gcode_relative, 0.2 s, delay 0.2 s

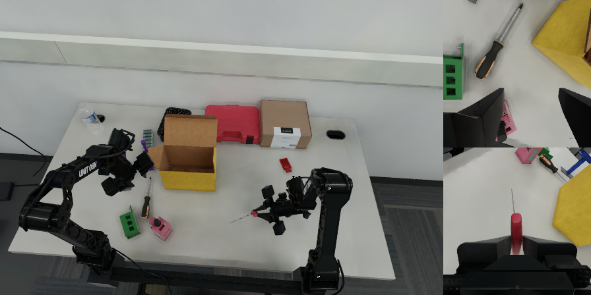R 251 -167 94, 0 81 -59, 77 38 52, 14. L 279 289 225, 16 -21 -96, 63 -73 27, 49. Camera -138 -41 1136, 55 3 -84, 9 -100 2

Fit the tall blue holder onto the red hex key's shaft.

T1 G91 G1 X2.3 Y-0.4 Z2.0 A-0.6 B-2.8 C2.3 S0.0
T2 G91 G1 X11.2 Y10.3 Z-6.0 A2.0 B-1.9 C-1.9 S49.9
